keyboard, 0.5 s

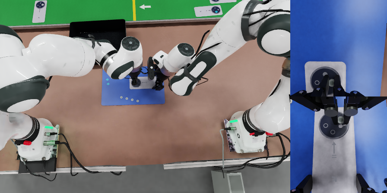R 50 1020 416, -34 94 -1, -5 0 100, 73. L -56 1002 425, -1 100 0, -4 0 100, 12. Camera 1029, 0 95 31, 100 0 0

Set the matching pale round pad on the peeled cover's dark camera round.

R> x14 L> f2 s1 x11
